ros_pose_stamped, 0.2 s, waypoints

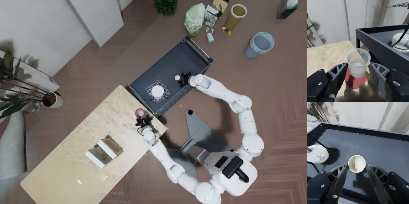R 655 -284 178, 63 13 -77, 19 -98 -1, 40. L 671 134 91, 81 -35 -48, -39 -92 1, 46. Camera 493 166 1544, 12 -12 -99, -71 -71 0
right_pose: {position: {x: 0.6548, y: -0.2841, z: 0.1781}, orientation: {x: -0.936, y: -0.087, z: -0.339, w: 0.036}}
right_gripper: {position: 0.0404}
left_pose: {position: {x: 0.6710, y: 0.1338, z: 0.0914}, orientation: {x: 0.843, y: -0.169, z: 0.500, w: 0.105}}
left_gripper: {position: 0.0457}

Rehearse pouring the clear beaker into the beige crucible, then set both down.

right_pose: {position: {x: 0.6541, y: -0.2876, z: 0.1851}, orientation: {x: -0.936, y: -0.089, z: -0.340, w: 0.030}}
right_gripper: {position: 0.0000}
left_pose: {position: {x: 0.6709, y: 0.1366, z: 0.0991}, orientation: {x: 0.841, y: -0.168, z: 0.505, w: 0.103}}
left_gripper: {position: 0.0000}
